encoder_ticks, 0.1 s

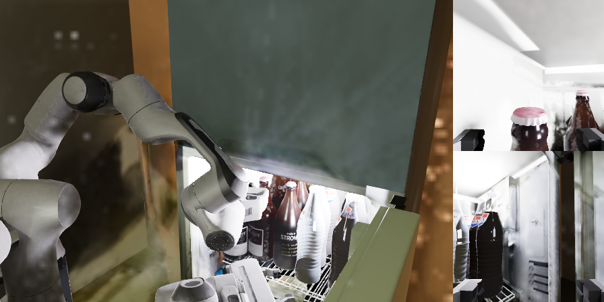R joints 62 -95 -114 -133 137 143 161, 514 -423 130, 96 -27 4, -27 -96 0, 78. L joints -27 40 -22 -103 95 70 -95, 567 -95 246, 58 81 9, 81 -58 0, 78. Camera 84 -994 684, 43 85 -31, 89 -45 0
2750,972,754,535,3610,3672,3885,78,1736,2499,1801,878,3130,2844,962,78

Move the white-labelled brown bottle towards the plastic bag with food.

2750,972,754,535,3610,3672,3885,78,1737,2497,1803,876,3132,2849,965,78
